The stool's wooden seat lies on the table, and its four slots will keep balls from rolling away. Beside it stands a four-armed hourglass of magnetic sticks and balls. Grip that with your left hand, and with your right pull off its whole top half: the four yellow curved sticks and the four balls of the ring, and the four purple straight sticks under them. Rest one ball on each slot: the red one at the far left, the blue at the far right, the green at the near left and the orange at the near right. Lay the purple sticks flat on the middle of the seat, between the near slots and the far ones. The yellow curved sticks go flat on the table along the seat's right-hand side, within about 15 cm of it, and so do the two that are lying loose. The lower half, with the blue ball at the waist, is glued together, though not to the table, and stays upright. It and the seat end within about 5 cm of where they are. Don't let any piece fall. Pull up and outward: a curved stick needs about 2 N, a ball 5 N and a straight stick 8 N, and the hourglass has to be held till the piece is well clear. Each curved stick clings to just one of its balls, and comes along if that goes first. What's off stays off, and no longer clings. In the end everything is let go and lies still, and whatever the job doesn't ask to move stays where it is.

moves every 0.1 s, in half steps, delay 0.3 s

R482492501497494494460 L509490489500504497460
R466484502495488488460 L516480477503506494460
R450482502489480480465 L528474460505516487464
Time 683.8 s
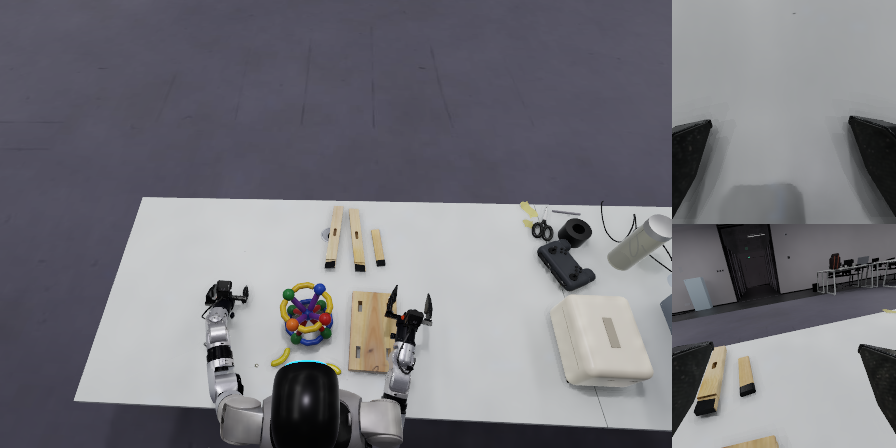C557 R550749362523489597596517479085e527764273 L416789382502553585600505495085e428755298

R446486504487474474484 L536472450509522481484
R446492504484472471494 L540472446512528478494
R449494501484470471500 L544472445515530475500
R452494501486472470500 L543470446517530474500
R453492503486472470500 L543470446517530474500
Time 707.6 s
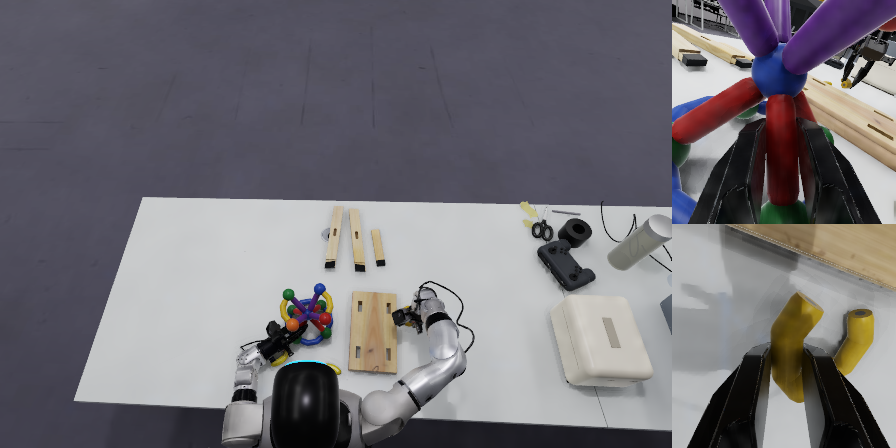C557 R553783350500600501477499597016e556713309 L477777348581499558555467423017e440765276

R501514499
R501514501
R501518499
R503512497
R502508496
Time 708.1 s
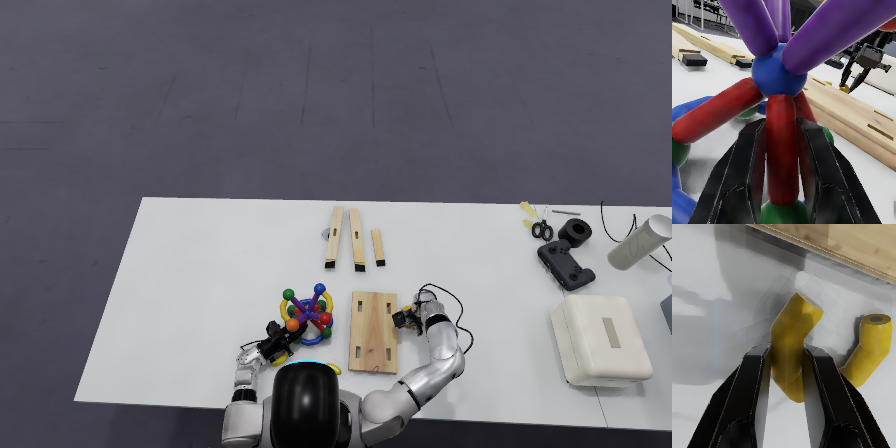C557 R554787350500600501477499597016e556715309 L477777348581499558555467423017e440765276

R502504496
R500504494
R500504494
R500504494
R502502496
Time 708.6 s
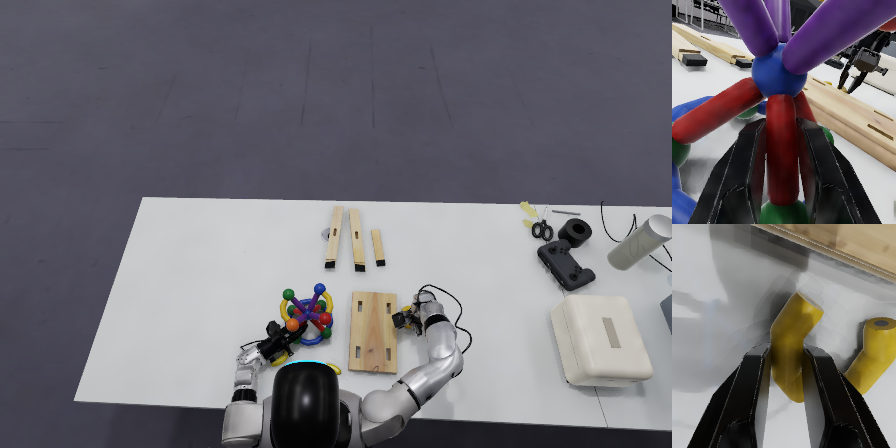C557 R554788350500600501477499597016e555716310 L477777348581499558555467423017e440765276

R502502496
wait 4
R500500500499500499515
R500500500499500499515
R500480500499500499512
R499458501
R489424500501498501500
R479404498501496501500
R453394500501488501507
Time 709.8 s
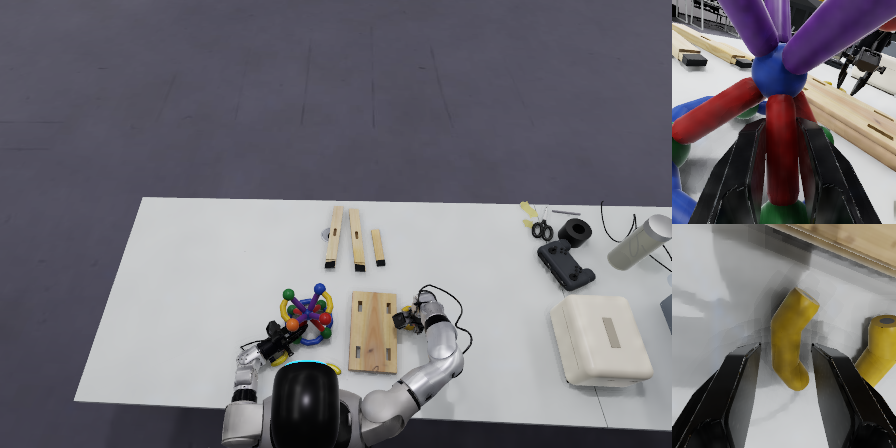C557 R554785350501600501477500597029e556714309 L477777348581499558555467423017e440765276

R431398499501480501507
R414406498504470502505
R409412500506464500500
R409424500508460500500
R414434501508460500500
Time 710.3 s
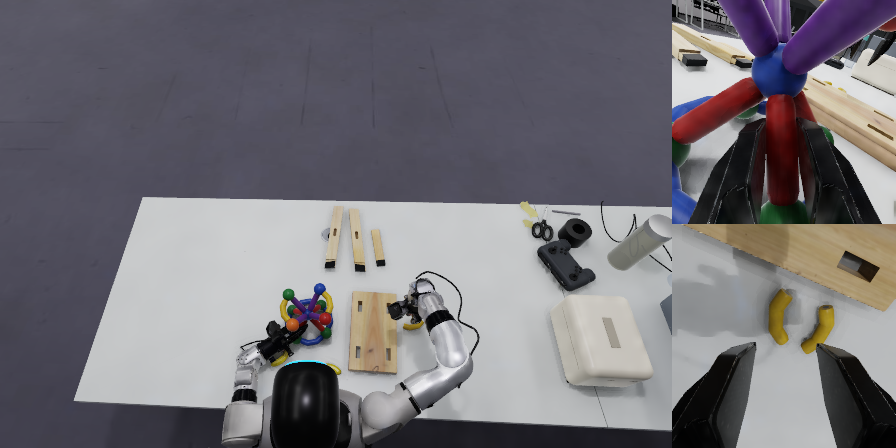C557 R545763350501600503468497595036e557704305 L477777348581499558555467423017e440765276

R419444499508458500500
R421450500510458499500
R422458499510458499500
R419464499511458500500
R418472497511458500500
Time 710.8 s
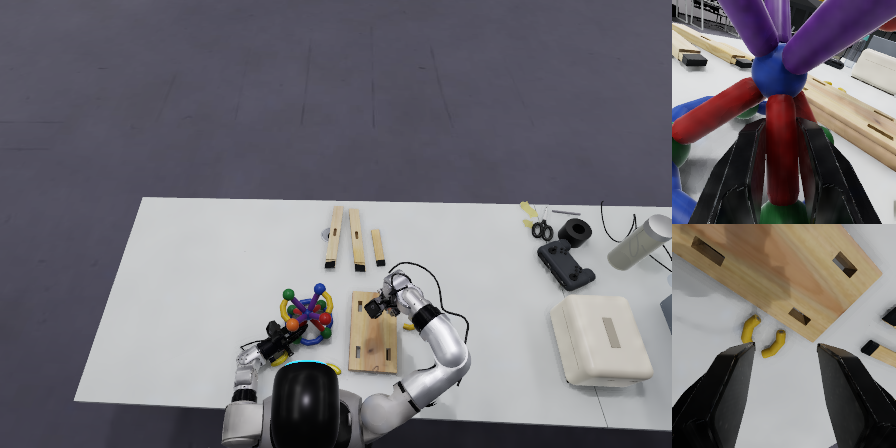C557 R528749350500600509442493581036e553699307 L477777348581499558555467423017e440765276

R417476498511458500500
R415482497511456500500
R414486498511458500500
R415492497511458500500
R415494500511458500500
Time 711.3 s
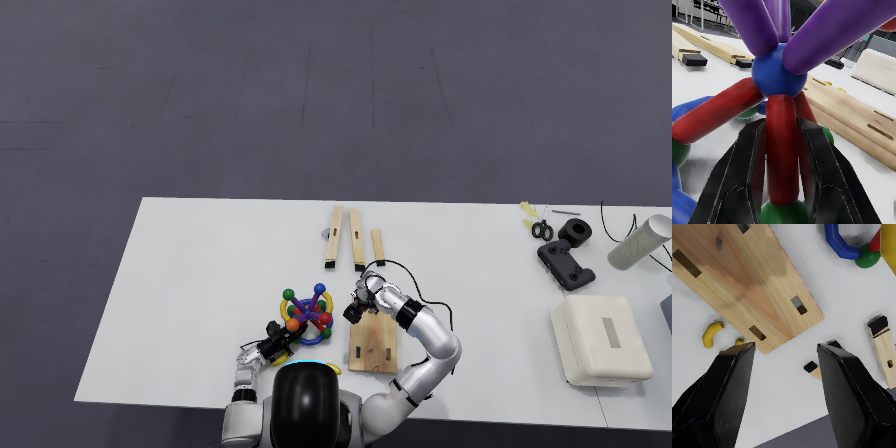C557 R511745349497599514420489559036e548696311 L477777348581499558555467423017e440765276

R417494498514458501500
R415494500514460501500e450488522
R416494501514460501500e445488521
R418498503511460500500
R421502503510462499500
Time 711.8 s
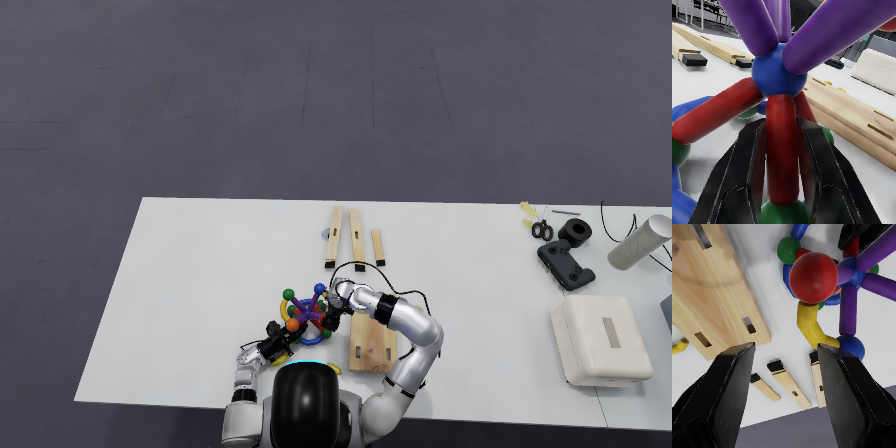C557 R493745347492598519406487530036e538695318 L477777348581499558555467423017e440765276

R419498504511462500500
R419498504511460500500
R418498506513460502500
R426504506510466502500
R436506508510472502500
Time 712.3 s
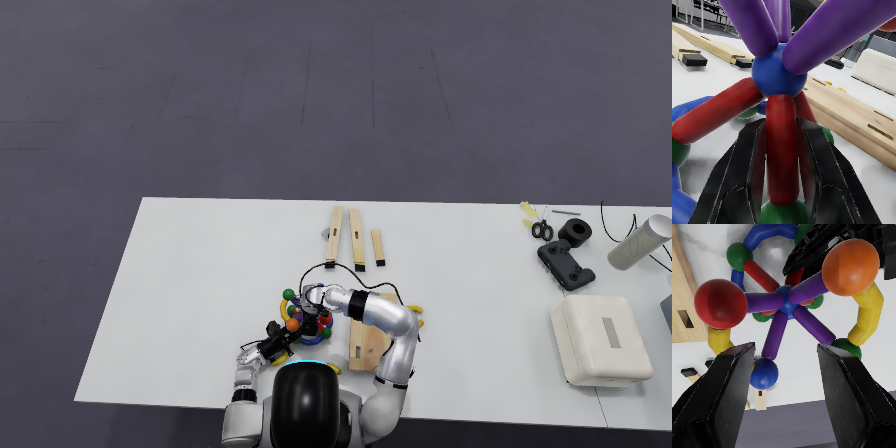C557 R475747346488597521401487500036e526695322 L477777348581499558555467423017e440765276

R453512511507482502500
R466518510506490503500
R478520512
R485520511
R490516510
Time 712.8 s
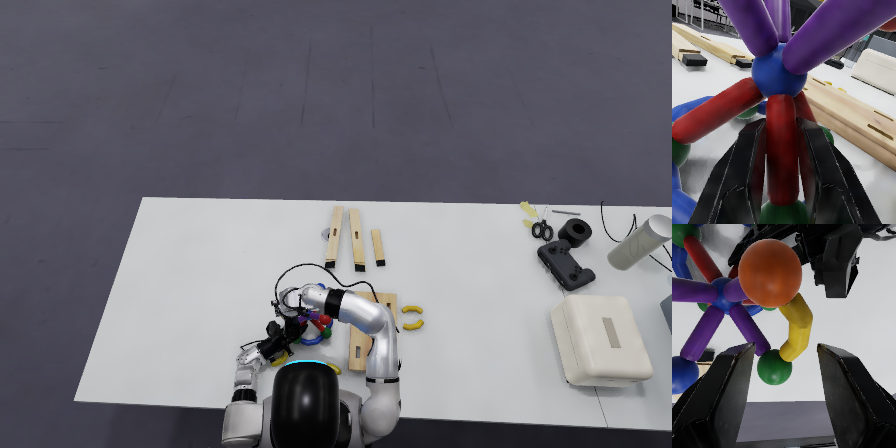C557 R463750347483596523403487480036e515698324 L477777348581499558555467423017e440765276

R493514507
R496508507
R496508507
R494510505
R494508503
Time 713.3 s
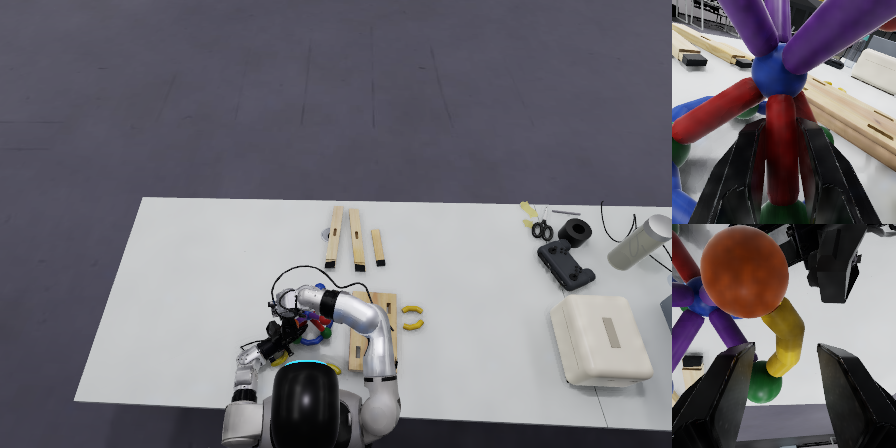C557 R461754348482596523403487480036e513701324 L477777348581499558555467423017e440765276

R496508504
R496508507
R494506505
R496502504
hold
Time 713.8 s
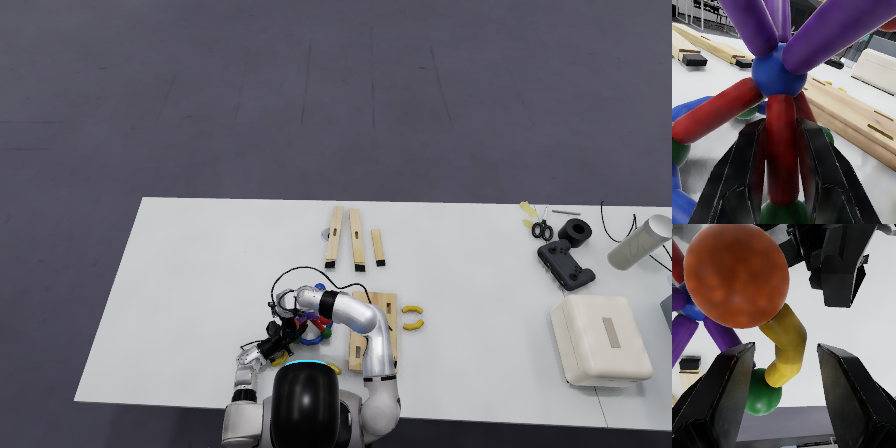C557 R461757349482596523403487480036e512702325 L477777348581499558555467423017e440765276

hold
hold
hold
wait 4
R496498498500500500463
R496498498500500500463
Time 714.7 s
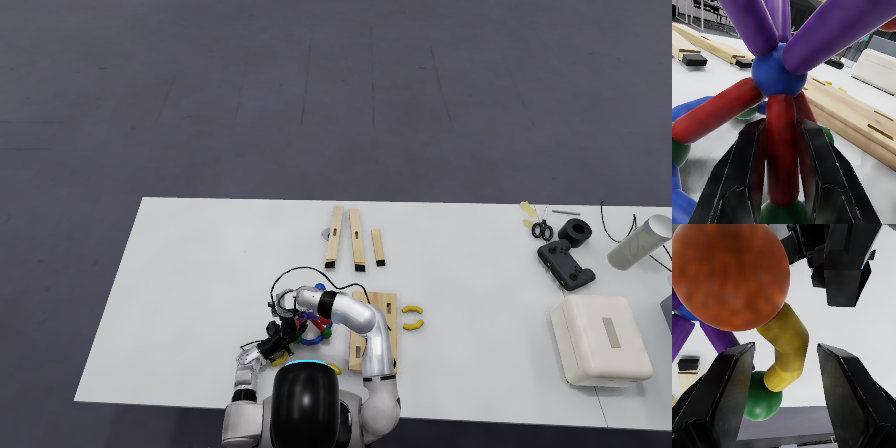C557 R460757349482595524403487480036e512703325 L477777348581499558555467423017e440765276

R494496497500500500477
R494494500500500500485
R489484500500500500485
R483474497499500501485
R475456491
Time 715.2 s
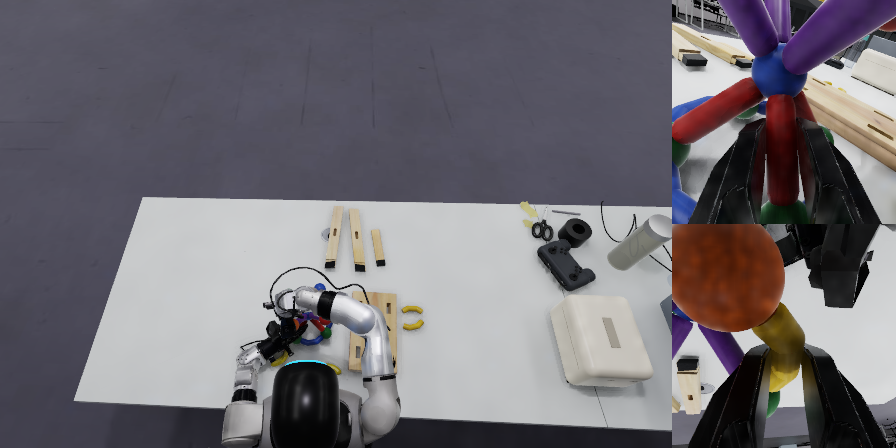C557 R460757349483596524403488480016e511703324 L477777348581499558555467423017e440765276

R473448489
R502448482
R536454477
R566468474
R568482467
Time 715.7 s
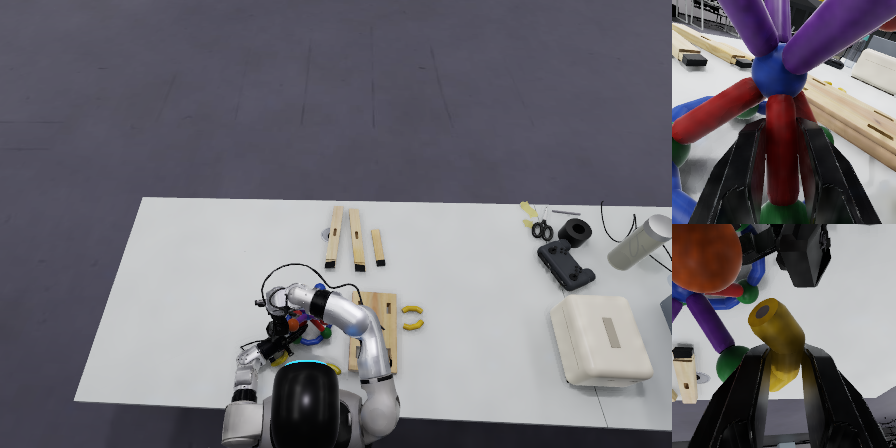C557 R456748348482595524403487479016e510699323 L477777348581499558555467423017e440765276

R571492467499496496490
R569498468499496496490
R570502470497498494490
R572506471497498494490
R575514472497498494490
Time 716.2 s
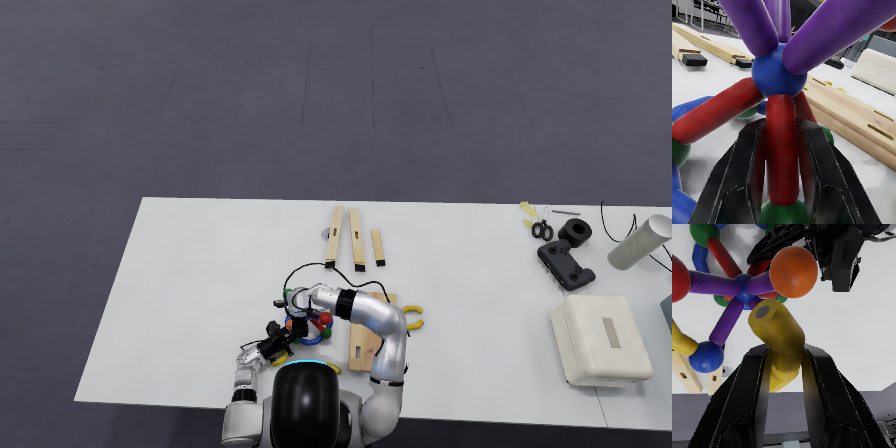C557 R472743344483595525403488480016e525694321 L477777348581499558555467423017e440765276

R576520473496498493490
R574528474496498493490e564520478
R573530476499496493490e560524477
R570532478500496494490
R569528480502496496490
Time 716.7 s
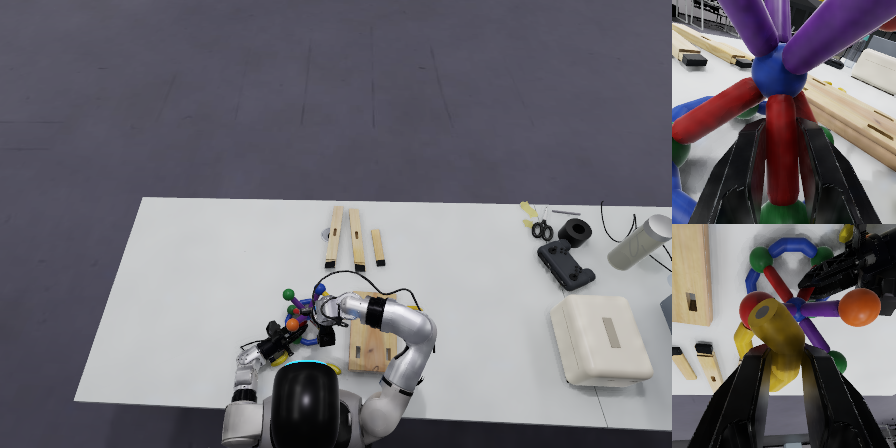C557 R488744339485596523402490481016e539694316 L477777348581499558555467423017e440765276

R566536480499496496490
R569540480497496494490
R567544478497494494490
R567544478497494494490
R567546478497494494490
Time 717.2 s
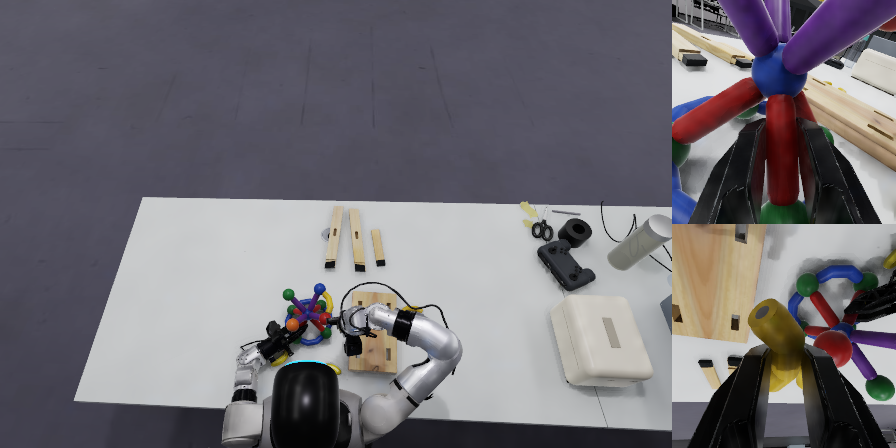C557 R504751336488596524402492481016e552698308 L477777348581499558555467423017e440765276

R566548477497496494490
R566548477499496496490
R566548477499496496490
R564548478499494496490
R564550478497494497490
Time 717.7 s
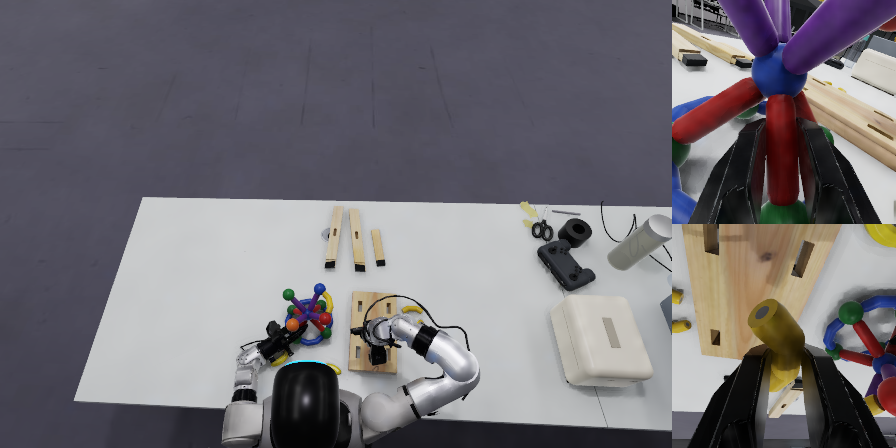C557 R519759332489596525402494481016e560702298 L477777348581499558555467423017e440765276

R564552478497494497490
R567552478497496497490
R564552478
R564552478
R554550482497496497490
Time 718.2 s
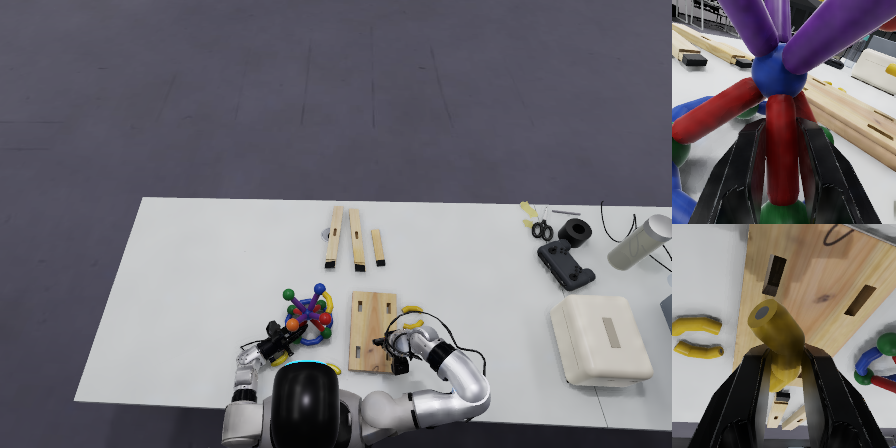C557 R533769329490596525402495479016e563703288 L477777348581499558555467423017e440765276

R550548483
R536544486
R529540487
R519536488
R512534489
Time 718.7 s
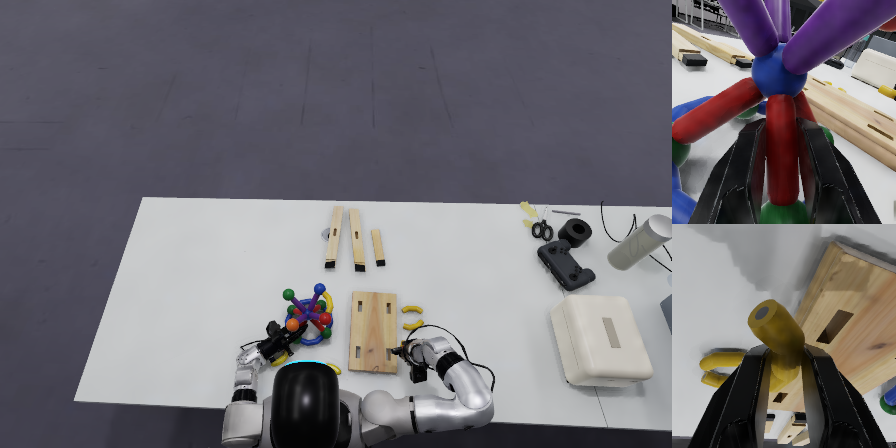C557 R544778326490596525403496477016e564704285 L477777348581499558555467423017e440765276

R506530489
R503528489
R502520487
R502520487
R502522487
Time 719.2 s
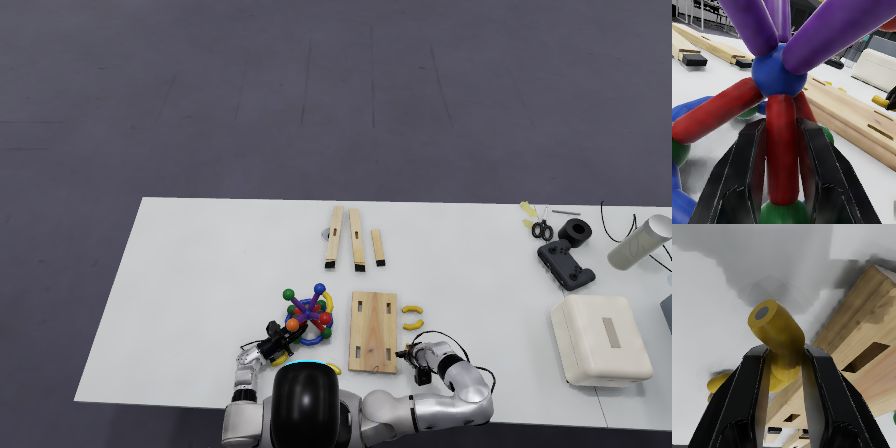C557 R546783327490596526403497476016e564705286 L477777348581499558555467423017e440765276

R502524487
R501524486
R501518486
R501514486
R502510487
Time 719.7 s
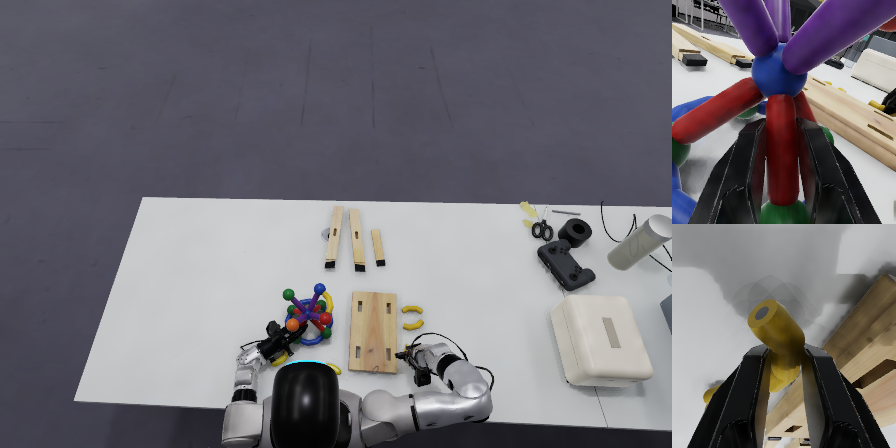C557 R547786327490596526403496476016e564707288 L477777348581499558555467423017e440765276

R501510486
R502510485
R502508485
R500506489
R499504493
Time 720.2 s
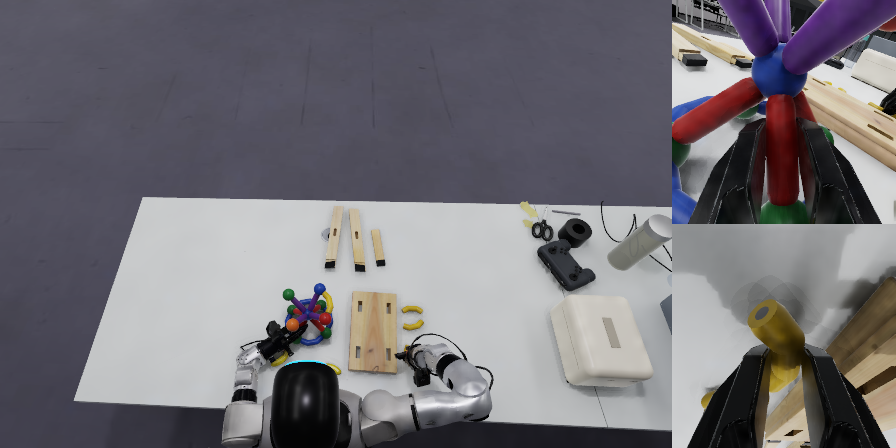C557 R547787326490596525403496477016e564707288 L477777348581499558555467423017e440765276

R500502494
hold
hold
hold
R500500500503500500515
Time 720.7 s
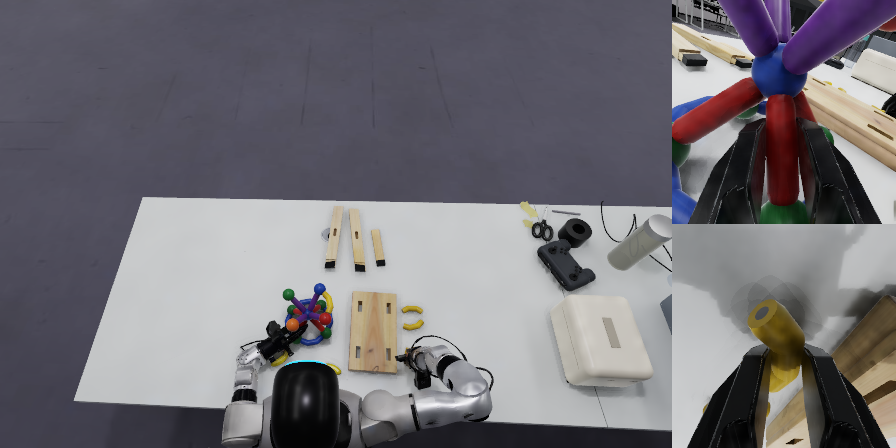C557 R547788325490597524403496477016e564707288 L477777348581499558555467423017e440765276

R500500500503500500515
R501478499500500500512
R502456496
R495420494500500500500
R482398495
R457390510503498506507
R434396523504496507507
